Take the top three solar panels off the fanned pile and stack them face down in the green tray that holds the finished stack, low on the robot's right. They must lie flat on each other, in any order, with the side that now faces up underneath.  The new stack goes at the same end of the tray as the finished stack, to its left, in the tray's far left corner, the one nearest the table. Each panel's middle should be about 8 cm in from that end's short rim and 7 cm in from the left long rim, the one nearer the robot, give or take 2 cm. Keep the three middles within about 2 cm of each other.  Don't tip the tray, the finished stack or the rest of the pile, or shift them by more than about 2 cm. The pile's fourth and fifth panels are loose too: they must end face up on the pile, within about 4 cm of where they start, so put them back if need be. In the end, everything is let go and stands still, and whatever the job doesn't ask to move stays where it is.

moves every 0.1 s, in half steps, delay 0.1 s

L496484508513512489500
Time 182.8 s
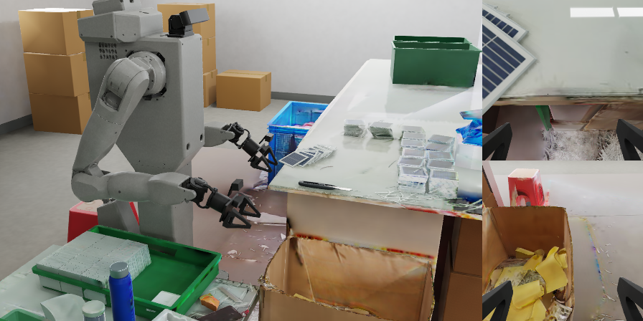C520 R512684621588534466465499407089e366677683 L535687746575561473466500406089e392670794

L493470515526526478500
R499498496 L490462525534534471492
R499498496 L489462528538536469492e520446650
L493466528538536469492e525438644
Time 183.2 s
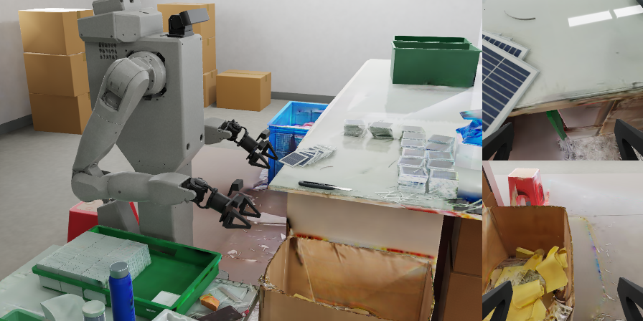C520 R512684621588534466465499407089e366677683 L534682748578554470455516412084e393666808

L496468531539538467500e532434640
L504476535541538466495e536428634
L507482538541538466500e539426624
L511490541540538469495e538426612
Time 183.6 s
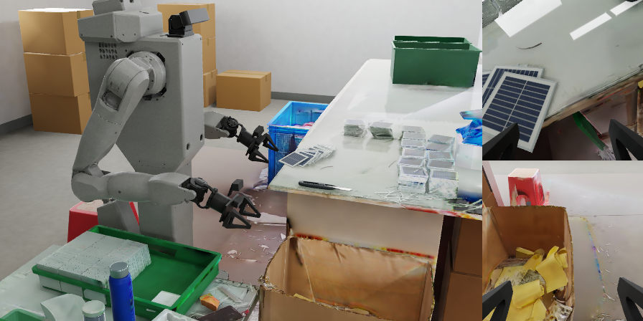C520 R512684621588534466465499407089e366677683 L535676754582545464445544429076e398656830

L514496544538538471500e537430595
L514504544537534474495
L514502538533532473500
L513502536531530474495
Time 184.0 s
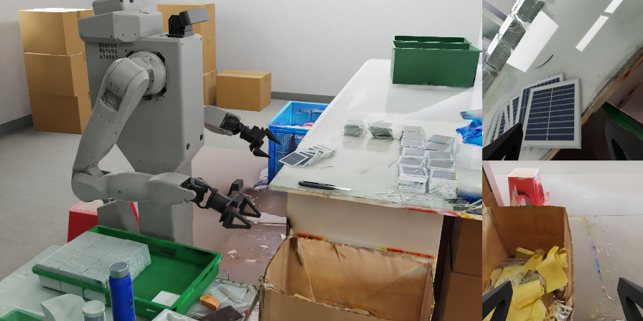C520 R512684621588534466465499407089e366677683 L538673762581537454444571457070e404644846

L514502539533530475500e506472523
L514500539533530475500e496488506
L517496541528528473500
L516498539528528473494
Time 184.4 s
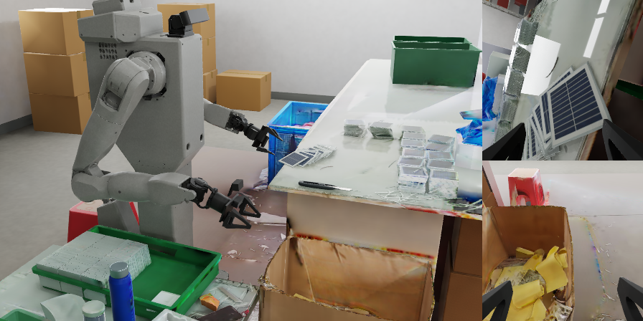C520 R512684621588534466465499407089e366677683 L541672769576532444454588487066e407637853

L514504539532530476494e504496505
L516498537533530473494e501512491
L521492539528526471500
L519496540529528475495
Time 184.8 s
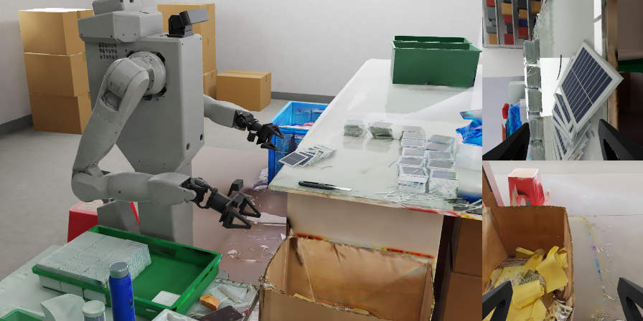C520 R512684621588534466465499407089e366677683 L544670776570530435473595515058e408636855

L516502539532530476500e515512499
L515508522520518484500e498544471
L512516509502500493500
L504526492
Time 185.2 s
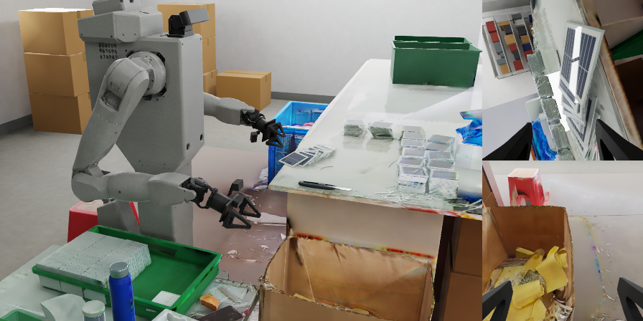C520 R512684621588534466465499407089e366677683 L547671782564532430490594533054e410639853

L509524488e496556455
L522510484e503568444
L530498476
L517498483
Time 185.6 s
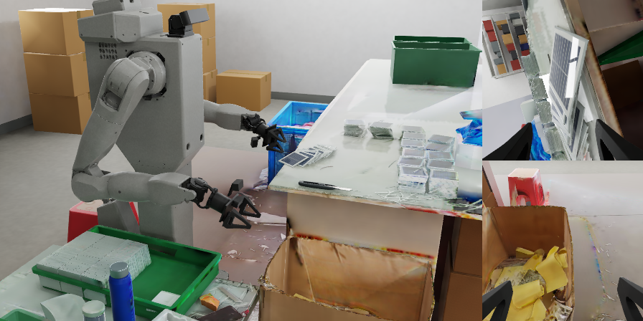C520 R512684621588534466465499407089e366677683 L549675780564532430489594533054e409646847

L507502495e505512490
L506500506e502508493
L503500503
hold
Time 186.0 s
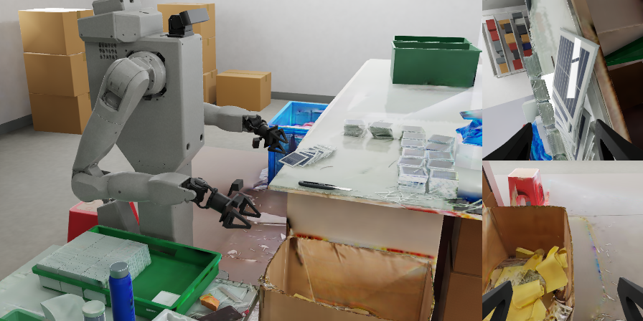C520 R512684621588534466465499407089e366677683 L550675778564532430489594533054e410650844

hold
hold
R490496525502480495500 L509504497495502498500
R479490548505460492500 L518508491489504493500
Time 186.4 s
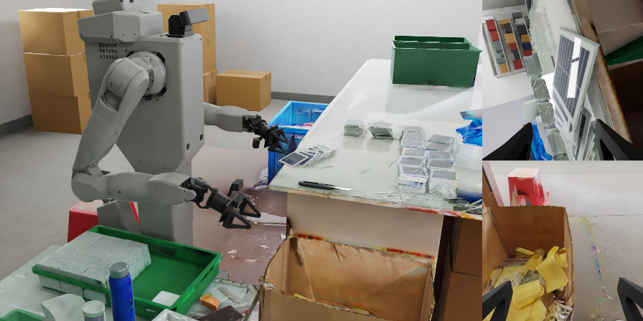C520 R513684622589533469467500406089e364677682 L550675778564531430490594533054e411651843

R466494553504452492492 L524510485494502494500e518534474
R462500548500454494492 L522506479e518534474
R467496555501452491492 L523498475
R467496557503452490500 L522496473
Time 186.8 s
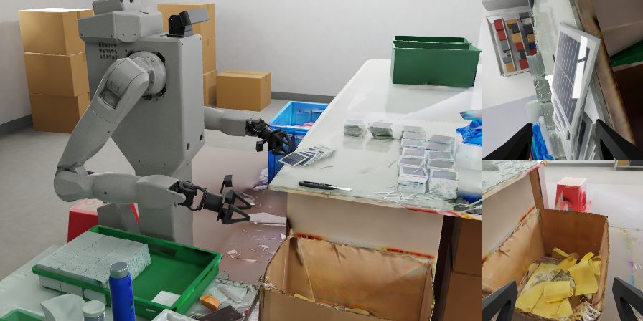C520 R507681635597525505504505400079e353671668 L555677775564527428493595529054e414656840

R467498555504452492493 L519496482
R467498550504452492500 L515496488
R468496552504452492494 L507494495497500497460
R470496551503454490500 L503492497494502496460
